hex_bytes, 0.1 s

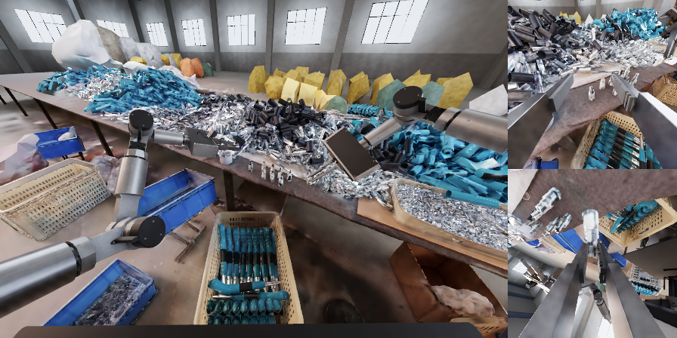R 209 354 474, -71 71 1, 38 39 -84, 11. L -78 303 612, 83 34 45, 47 0 -88, 49. Base. Camera 449, 0 56 83, 100 -1 0

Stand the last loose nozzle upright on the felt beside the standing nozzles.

81F7548BC8B36DDA34FFF80080080080080080073B800800800
